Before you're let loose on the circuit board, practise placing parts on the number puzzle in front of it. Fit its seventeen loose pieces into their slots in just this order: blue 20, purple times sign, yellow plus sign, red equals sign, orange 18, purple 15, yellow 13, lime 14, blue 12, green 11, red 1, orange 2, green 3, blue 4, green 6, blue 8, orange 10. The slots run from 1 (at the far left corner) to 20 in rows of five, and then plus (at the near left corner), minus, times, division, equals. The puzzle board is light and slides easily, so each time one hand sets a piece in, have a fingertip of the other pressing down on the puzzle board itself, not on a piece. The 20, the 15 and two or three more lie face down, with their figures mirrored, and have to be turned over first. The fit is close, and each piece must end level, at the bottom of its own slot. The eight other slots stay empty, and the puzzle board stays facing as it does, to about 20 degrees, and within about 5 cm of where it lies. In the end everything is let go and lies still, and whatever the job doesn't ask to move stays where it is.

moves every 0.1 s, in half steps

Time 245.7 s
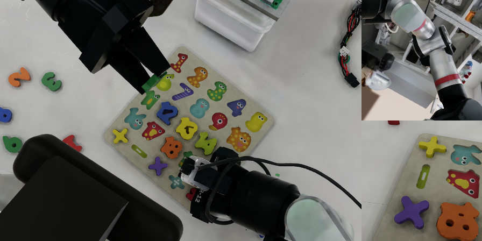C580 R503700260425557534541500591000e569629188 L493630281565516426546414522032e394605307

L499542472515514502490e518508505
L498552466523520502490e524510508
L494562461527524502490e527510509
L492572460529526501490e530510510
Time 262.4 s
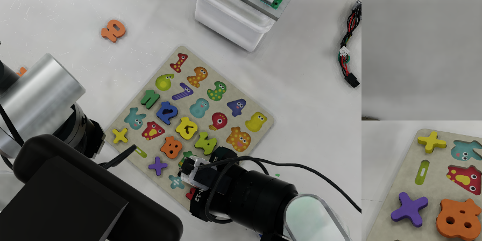C580 R502702260425556534541500591000e567631188 L457693276499600501407499538036e410606313

R504506495 L552412541504466500490e535442530
R504506495 L535446525502482499490e527458521
R502506496 L515482512
R502506496
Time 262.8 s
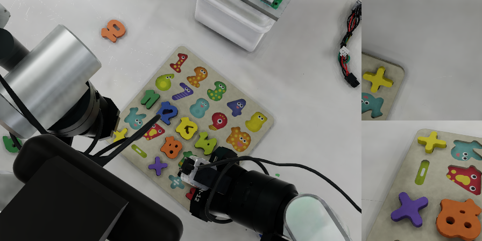C580 R502702260425556534541500591000e567631188 L463684281500600503404499527036e414600316

R504506495 L498500497
R504506495 L498500497
R502506496 L498500497
R502506496
R504506495
R504506495
R502506496 L504502502500494500490e502502499
R502506496 L515510512500482500490e507506500
R504506495 L533520526501466497490e516512499
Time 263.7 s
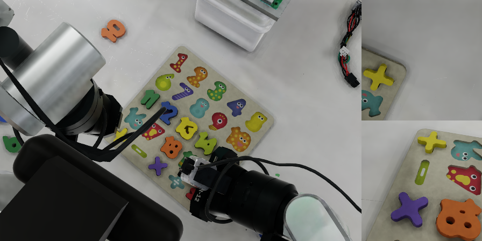C580 R502702260425556534541500591000e567631188 L464685282499600502402499518036e415601316

R504506495 L551528539501452497490e522516498
R502506496 L560532547500440496490e528520496
R502506496 L571532552499428494490e533522496
R504506495 L577532558496420493490e536524494
